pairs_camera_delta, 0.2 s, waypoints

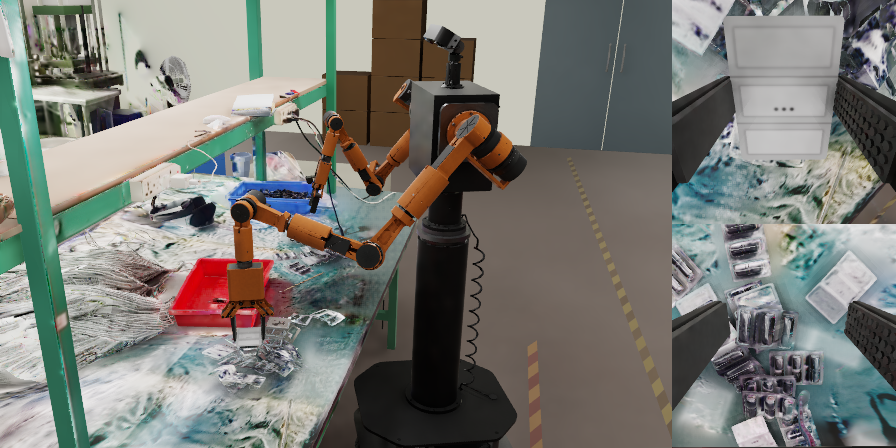R -88 -54 2300, -27 91 31, -9 -34 94, 72. L -214 277 1555, 0 94 35, 99 -4 10, 60. Camera 899, 0 -94 -34

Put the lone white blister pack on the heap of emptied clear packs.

R: position x=+2 y=-1 z=+2 | L: position x=+0 y=+14 z=+5 rotation rx=-0.1 ry=+0.5 rz=-0.1 grip=-4
